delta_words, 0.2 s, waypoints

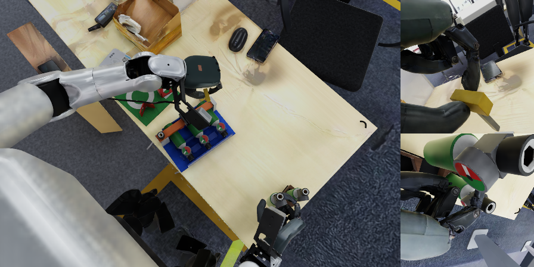R 202 759 54, -19 36 91, 93 -23 28, 33, tips 23 101 130, 3 146 140, -23 94 76, -48 99 82, -69 120 74. L 19 720 342, 15 99 5, -96 16 -25, 9, tips 20 -67 81, 8 -126 133, -18 -102 65, -33 -120 76, -54 -128 64. Camera 901, 0 95 30, 100 0 0

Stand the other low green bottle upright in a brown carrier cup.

R right 17 down 12 near 44 tipaway 2 cw 5 tipleft 6 close 33t500499500i500500500 L left 11 down 45 away 40 tipnear 3 ccw 13 tipleft 4 close 9t500500500
